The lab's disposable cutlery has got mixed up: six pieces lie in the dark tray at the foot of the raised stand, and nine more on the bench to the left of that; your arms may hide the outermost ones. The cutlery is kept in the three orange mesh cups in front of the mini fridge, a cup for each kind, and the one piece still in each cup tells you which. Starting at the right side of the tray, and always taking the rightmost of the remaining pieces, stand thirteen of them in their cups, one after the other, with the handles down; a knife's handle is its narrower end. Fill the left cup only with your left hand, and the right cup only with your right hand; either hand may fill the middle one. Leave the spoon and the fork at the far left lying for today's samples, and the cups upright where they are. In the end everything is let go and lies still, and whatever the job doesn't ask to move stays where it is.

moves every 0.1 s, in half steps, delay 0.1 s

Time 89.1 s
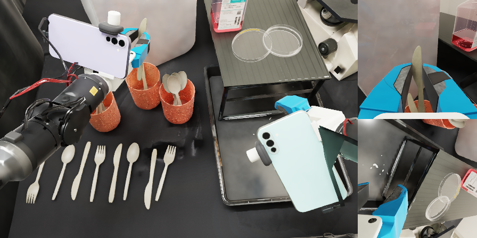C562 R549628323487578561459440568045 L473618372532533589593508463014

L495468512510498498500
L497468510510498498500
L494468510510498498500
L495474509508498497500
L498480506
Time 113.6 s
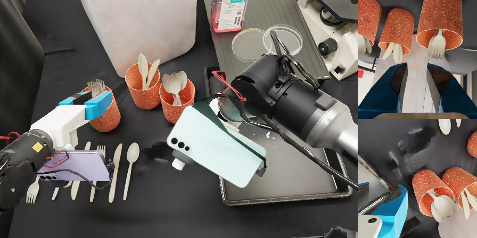C562 R503646325482595525414472543045 L442631336512563577401517501029

R341560498508448472500 L368498399461444490500
R342558496512452474500 L373498402464446493500
R352556491510464482500 L403496419473456495500
R361554486508478488500 L426494436480466496500
R413556488501492490500 L459494462489480498500
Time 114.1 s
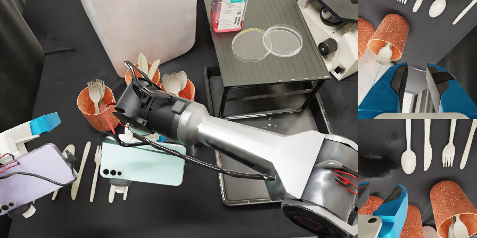C562 R468660324487596525402484511045 L419631320492579561409518464029

R460556492498502487500 L480494477494490500500
R495538496496504489500 L492492488
R507516498498504493500 L494492492
R508500497 L495492493
R505494497 L495494493
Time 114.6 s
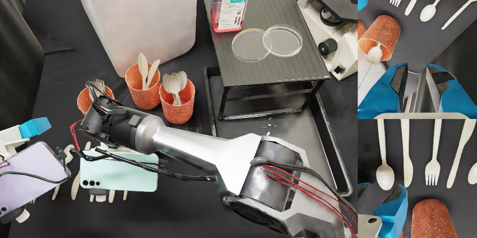C562 R462668323492597524401489511045 L417630318489580559411518459029

R505494497 L498494493
R505494497 L498496496
R504494498
R503494500
R501494498
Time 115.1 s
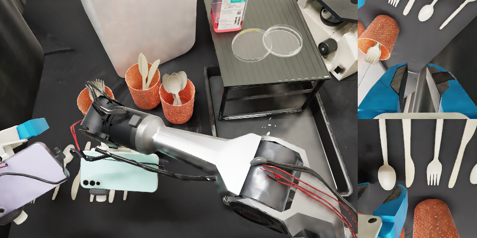C562 R463668323493597524401490512045 L416630317489580559411518459029

R500496500
R499496502
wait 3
R498516499
R498532499498498499500 L500500500
R500540497
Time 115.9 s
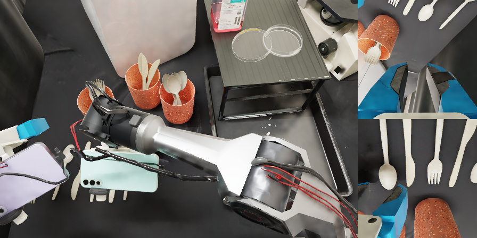C562 R464668323493597524401490513045 L416630317489580559411518459029

R497546497
R500544497
R501542498
R503534497500500497495
R503532497500500497495
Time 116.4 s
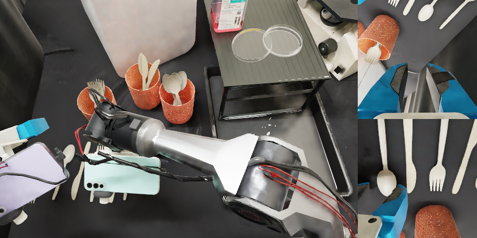C562 R464673323493597524401490512042 L416630317489580559411518459029

R503528497500500497490
R503526497498498499490
R501524496498498499490
R501522496498498499490
R501496496498498499490
